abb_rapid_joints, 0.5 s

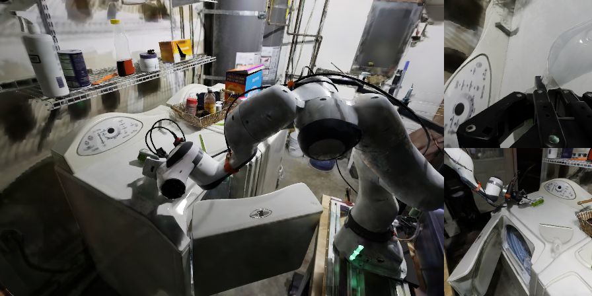R joints 40 45 -29 -94 -81 133 19, 778 52 65, 64 -71 -29, -50 -9 -86, 10. Camera 245 676 601, 34 -78 -52, -90 -43 6
MoveAbsJ [40.1,45.5,-28.6,-94.1,-80.9,132.6,19.3], vmax, fine, tool0;
g_MoveTo 9.9;

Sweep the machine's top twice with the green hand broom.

MoveAbsJ [45.6,40.9,-25.7,-96.6,-75.7,124.4,15.7], vmax, fine, tool0;
g_MoveTo 0.2;
